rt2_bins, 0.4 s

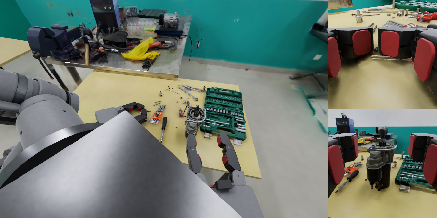R 430 130 202, 66 75 4, 75 -66 0, 106. L 455 541 19, 96 -18 -22, -19 -98 -5, 2. Base. Head 46 48. Camera 118 44 690, 47 48 -75, 71 -70 0

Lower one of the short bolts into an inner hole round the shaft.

0 128 128 128 128 128 128 2 128 127 130 127 129 128 255 128 128 128 128 128
